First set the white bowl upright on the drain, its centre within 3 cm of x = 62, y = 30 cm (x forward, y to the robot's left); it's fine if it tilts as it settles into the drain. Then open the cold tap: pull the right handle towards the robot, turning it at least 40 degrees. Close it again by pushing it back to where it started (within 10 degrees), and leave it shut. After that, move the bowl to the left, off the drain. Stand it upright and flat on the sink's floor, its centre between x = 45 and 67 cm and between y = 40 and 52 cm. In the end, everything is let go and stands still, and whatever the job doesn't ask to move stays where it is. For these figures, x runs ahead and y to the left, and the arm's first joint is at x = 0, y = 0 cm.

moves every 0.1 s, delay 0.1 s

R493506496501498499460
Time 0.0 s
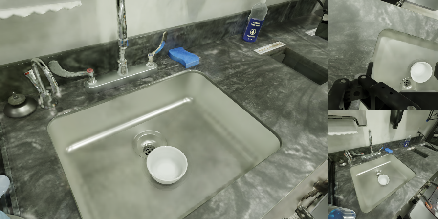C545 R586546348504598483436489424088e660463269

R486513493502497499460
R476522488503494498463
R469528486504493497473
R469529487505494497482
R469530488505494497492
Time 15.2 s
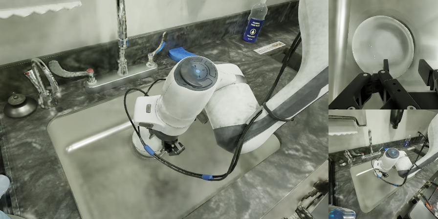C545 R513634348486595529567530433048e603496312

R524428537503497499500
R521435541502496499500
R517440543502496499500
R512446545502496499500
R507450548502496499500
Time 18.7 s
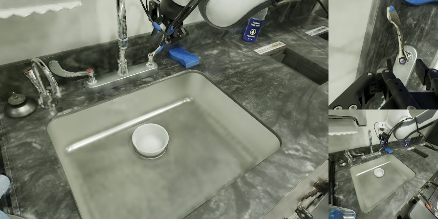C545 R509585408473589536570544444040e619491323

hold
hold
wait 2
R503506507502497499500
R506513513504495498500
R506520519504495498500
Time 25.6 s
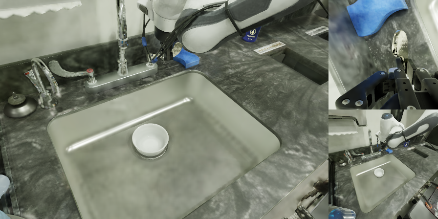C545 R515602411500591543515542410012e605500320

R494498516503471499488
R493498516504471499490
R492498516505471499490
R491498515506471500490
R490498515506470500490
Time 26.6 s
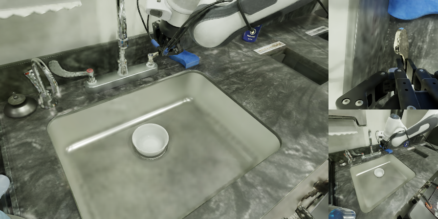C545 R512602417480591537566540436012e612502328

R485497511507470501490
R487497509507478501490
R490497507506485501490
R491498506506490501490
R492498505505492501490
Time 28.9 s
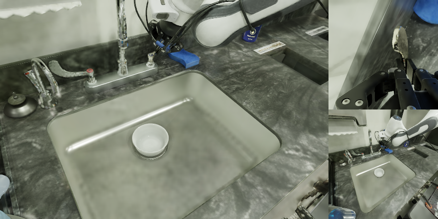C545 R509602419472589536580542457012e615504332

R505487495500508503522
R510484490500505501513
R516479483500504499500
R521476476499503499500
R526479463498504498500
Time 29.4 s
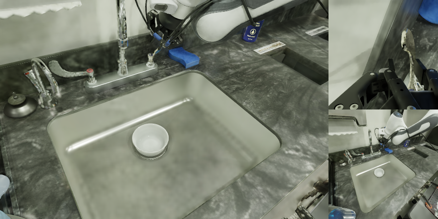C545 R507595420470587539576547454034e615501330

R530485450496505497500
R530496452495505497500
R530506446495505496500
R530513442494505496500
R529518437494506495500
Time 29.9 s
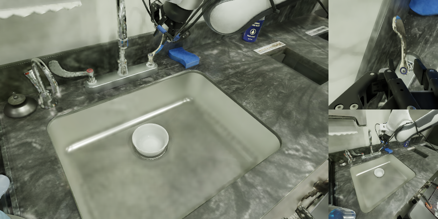C545 R510587410471587539575546453034e619491324

R526516448495505496500
R526516448496506496500
R528516448496506496500
R529518444496507496500
R528515454497506496500
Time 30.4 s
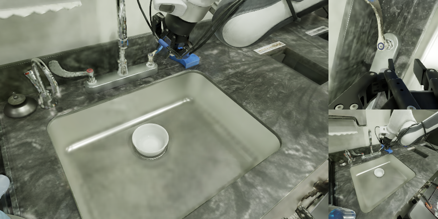C545 R513590394474590536575542449034e620485317

R528518454497506496500
R528521453497506496500
R528525449497507496500
R526522458497506496500
R524524459497506496500
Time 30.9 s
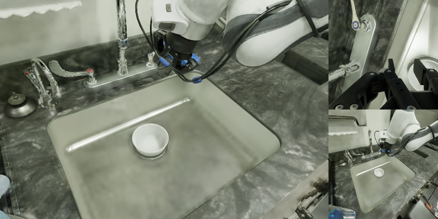C545 R515594380478591535574539445034e620481312

R523527459497507496500
R523533456497507496500
R522528464497506496500
R521531465497506497500
R519535467497507497500
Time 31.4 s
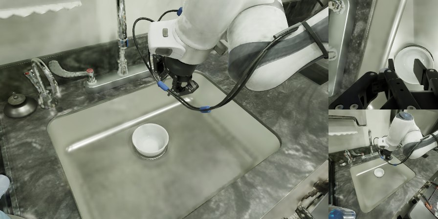C545 R516602367482593533573535442034e618481308

R518542465497507496500
R516537471497506497500
R513541471496506497500
R512544473496506497500
R512547472497506497500
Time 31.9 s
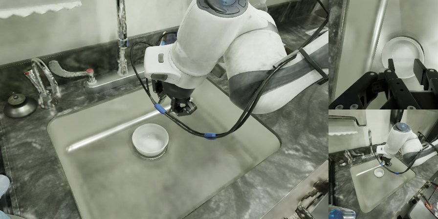C545 R516611357485594531572532438034e615483308

R512541477497505497500
R511538479497505497514
R510533483498505497514
R510530486498505498512
R509527487499505498500
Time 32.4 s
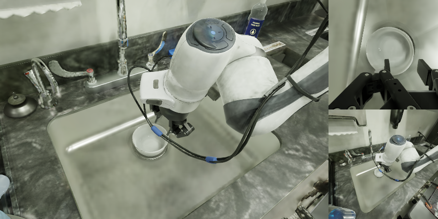C545 R516622350487595529571529436047e609487308

R510525488499505498500
R510522490499505498500
R510520491499504498500
R511519492499504498500
R512518493499504498500
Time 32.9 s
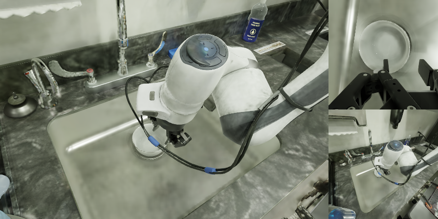C545 R515627346488595528570528434048e606489308

R512518493499504498500
R512517493499504498500
R512515494499503498500
R512513496499503498500
R512512497500503498500
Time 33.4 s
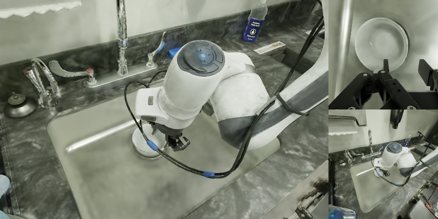C545 R515629345489595528570528434048e605491308

R513511497500503498500
R513511496500503498500
R512509496499503498500
R510506496
R508502497
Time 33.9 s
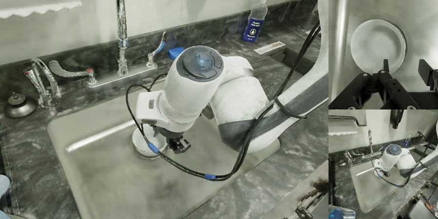C545 R516632345490596528569527432048e604492308

R505500498
R503498499
R501497499
R501497500
R501497500
R501497500
R501497499
R501498499
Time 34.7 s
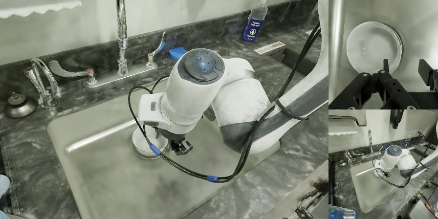C545 R517633344491596528568526432048e604492308

hold
hold
hold
hold
hold
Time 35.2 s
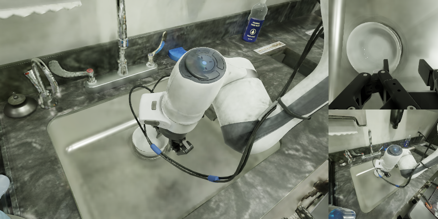C545 R518632344491596528568526431048e605491308

hold
R499508503
R499517506
R498525508
R496532509
R494535510
R490535511
R488534512
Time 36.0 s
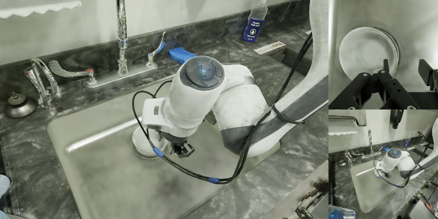C545 R520639346492596527568525431048e602494309

R487534512
R488527510
R488521508
R489514507502499501492
R490510506502499501492
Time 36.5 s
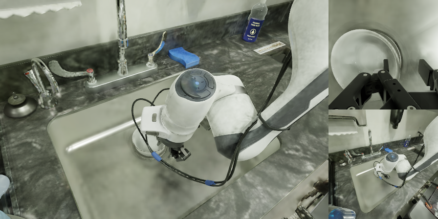C545 R519646348492596526568524431047e599500312

R491509505502499501460
R492509505501500501460
R492509505501500501463
R494509504501500501472
R495507503501500501482
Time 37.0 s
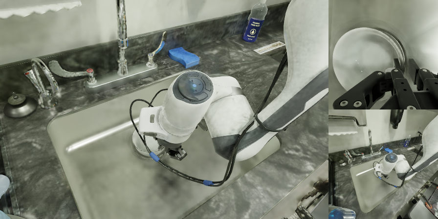C545 R518647349492596528568526432014e598501312

R497505502500500500491
R499493502500500500494
R499482502500500500494
R499470502500500500494
R500458502
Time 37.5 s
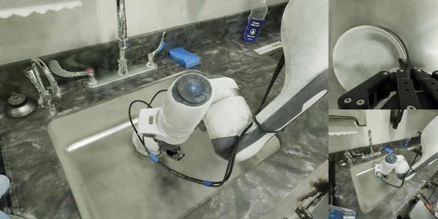C545 R517648349491596528568527432007e598502312

R501458502
R506464500
R511474498499500497494
R514482495499500496494
R515486494499499496494
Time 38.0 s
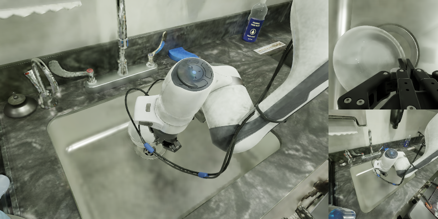C545 R513640351488595529567529431007e600499312

R514487494499499496494
R514486494499499496494
R513485495499499496494
R511486496500500497494
R508488498
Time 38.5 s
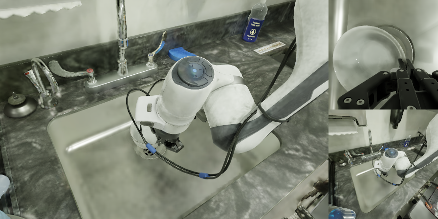C545 R515639350490596528568527432007e601497312

R505492499
R502497499
hold
R499503501
R498504501
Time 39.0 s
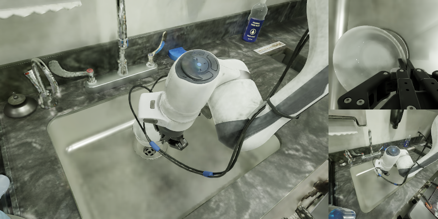C545 R517636349491596528568526432007e603494310

R497503501
R497503501
R497503501
R497503501
R497503501
R497503501
R496502501
R496501502
R496500501
R498500501
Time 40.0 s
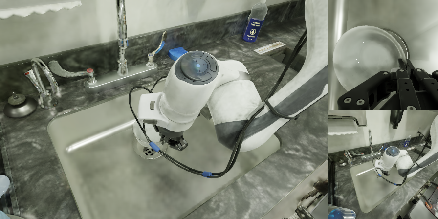C545 R517636349492596528568526431007e603495311

hold
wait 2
R492500493
R485500486
R476500476
R469501468
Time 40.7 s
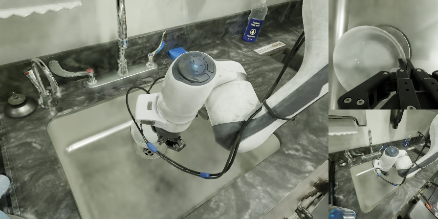C545 R514636348490596528568527432006e601496310

R474501472
R473501472
R472501473
R475501477
R473501475
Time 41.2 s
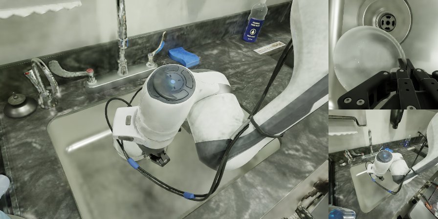C545 R504636336489596528569527433006e597498306

R472502474
R474502475
R476505478
R480508482
R483510486
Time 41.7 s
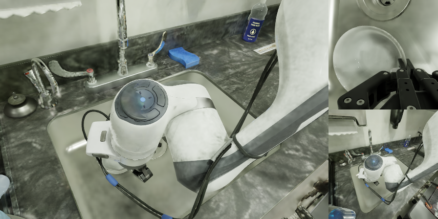C545 R493636326489596528569527433006e592502302

R487510489
R491507493
R495508496
R498508498
R499509499
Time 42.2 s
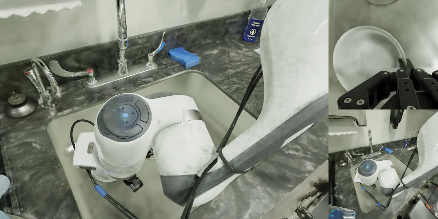C545 R489640322489596528569527432006e589507301

R500510500
R500508500
R500507500
R500506500
R500504500
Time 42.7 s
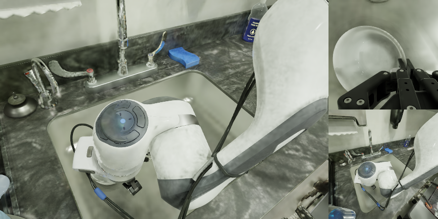C545 R488643321490596527568526432006e588509301

R501504500
R502504501
R502504501
R503504501
R503504501
R503504501
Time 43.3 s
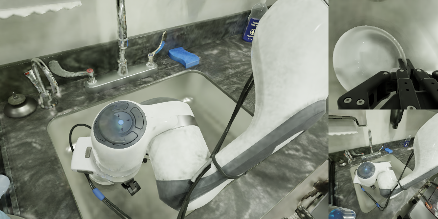C545 R488643321490596527568527432006e587509300

R503504501
R503504501
R503504501
R503504501
R503504501
R503504501
R503503501499499499540
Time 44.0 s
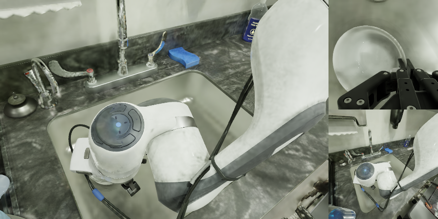C545 R488643321491595528568527431007e587510300

R503503501499499499540
R502501500499499500540
R498493498499499501531
R496475494500499502522
R497461489500499502513
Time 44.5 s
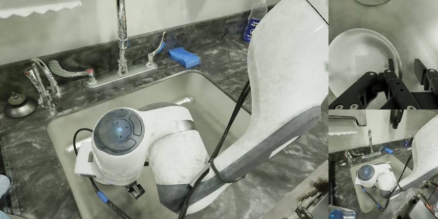C545 R490646321493596528568525431039e587510300

R500442483
R506427479
R510416481
R513432486
R515432491
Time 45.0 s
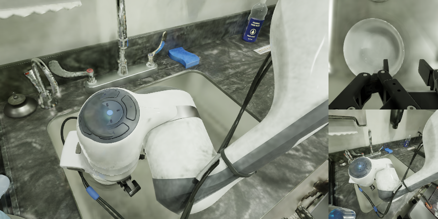C545 R487630317492595529567527431049e590503298

R515451493
R513464494498498500500
R511476494498498500500
R510484494498498500500
R509486494498498500500
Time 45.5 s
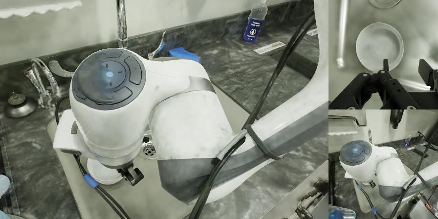C545 R489618317492595530567527431049e595495296

R507486494498498500500
R506485494498497500500
R506485494498497501500
R506486495
R505489497
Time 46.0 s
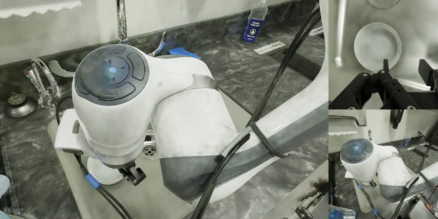C545 R490617316492596528568526431049e596493296

R503494498
hold
R498503499
R496504499
R495503500
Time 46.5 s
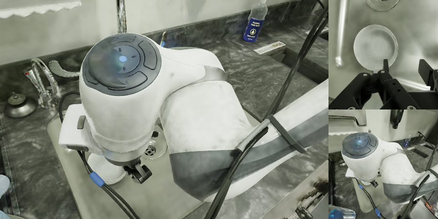C545 R492614315492596528569526432049e599491296

R495503500
R496503501
R497503501
R497503501
R497503501
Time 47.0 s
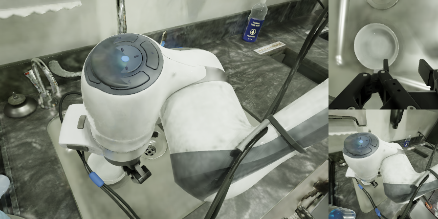C545 R492614315491596528568526432049e599491296

R497502501
R497501501
R497499501
R497499501
R498499501
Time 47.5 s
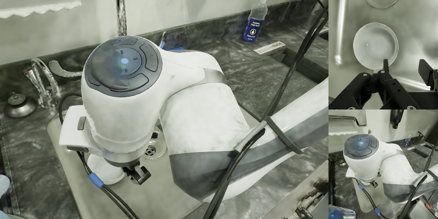C545 R491615315490596527568526432049e598491296

hold
hold
hold
hold
hold
